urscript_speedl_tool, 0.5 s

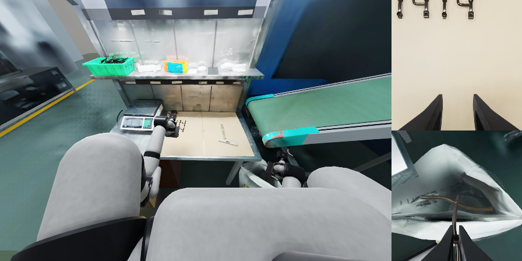R 455 647 301, 24 85 46, 88 0 -47, 5. L -153 552 515, 6 87 50, 99 0 -12, 29. Base. Camera 661, -1 71 71, 100 1 0

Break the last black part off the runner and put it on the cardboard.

speedl(in_tool([0.005, 0.020, 0.018, -0.04, 0.00, 0.07]), a=5) # right
rq_move(255) # right
speedl(in_tool([0.000, 0.000, 0.000, 0.00, 0.00, 0.00]), a=5) # left
rq_move(170) # left
set_base([0.000, 0.000, 0.000])
